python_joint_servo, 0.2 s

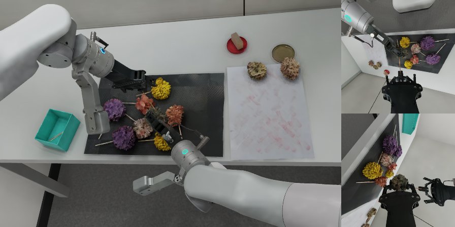R joints 82 43 -118 -110 -20 31 -1, 494 9 121, 71 59 -38, 7 47 88, 46. L joints -109 17 114 -64 -4 -46 -50, 540 32 206, 15 -33 -93, 1 94 -33, 1. Camera 155 -205 853, 43 22 -88, 10 -98 -19
right.servo_j([1.436, 0.758, -2.058, -1.915, -0.354, 0.544, -0.023])
right.gripper.move(0.046)
left.servo_j([-1.896, 0.293, 1.991, -1.114, -0.067, -0.808, -0.865])
left.gripper.move(0.001)

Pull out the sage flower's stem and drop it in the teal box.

right.gripper.move(0.000)
left.servo_j([-1.902, 0.290, 1.990, -1.096, -0.081, -0.825, -0.875])
left.gripper.move(0.000)
